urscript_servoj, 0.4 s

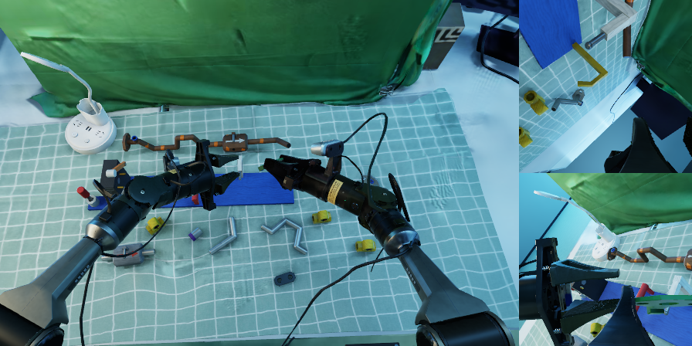R joints 11 89 -53 -76 -45 101, 392 -87 232, 59 77 -26, 47 -58 -67, 52. L joints -28 94 -70 -66 24 -48, 397 10 209, 51 -71 -49, 72 4 69, 32. Camera 48 -27 902, 43 -3 -90, -3 -100 2
servoj([0.1915, 1.5598, -0.9277, -1.3199, -0.7791, 1.7619]) # right
rq_move(123) # right
servoj([-0.4899, 1.6475, -1.2268, -1.1562, 0.4215, -0.8354]) # left
rq_move(173) # left

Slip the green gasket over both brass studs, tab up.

rq_move(155) # right
servoj([-0.5402, 1.6205, -1.2058, -1.2986, 0.4521, -1.1960]) # left
rq_move(177) # left
